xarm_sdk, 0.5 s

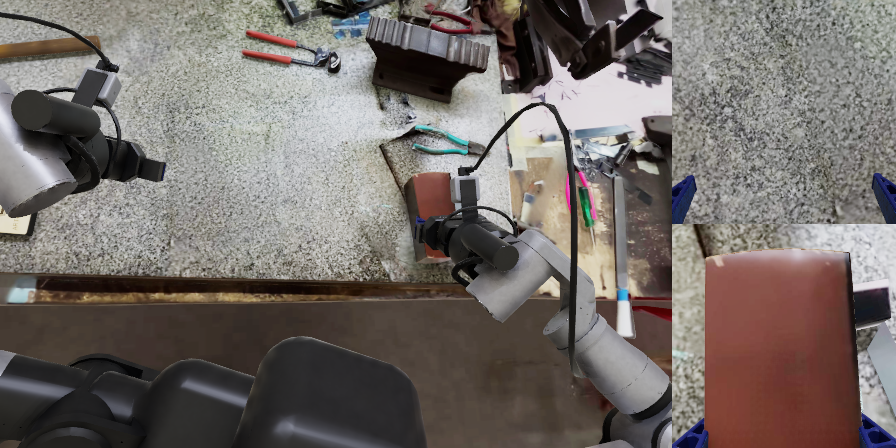R 451 -180 56, 52 23 -82, 39 -92 -1, 72. L 331 352 171, 39 3 -92, 9 -100 0, 99. Camera 137 47 862, 28 -5 -96, 29 -95 14
right.set_servo_cartesian([451.3, -179.6, 56.1, -179.6, -34.8, 23.0])
right.set_gripper_position(592)
left.set_servo_cartesian([331.0, 352.0, 171.3, 179.9, -23.3, 5.1])
left.set_gripper_position(813)

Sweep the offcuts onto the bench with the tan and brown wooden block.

right.set_servo_cartesian([502.5, -314.0, 55.3, -179.9, -34.8, 16.4])
right.set_gripper_position(577)
left.set_gripper_position(825)
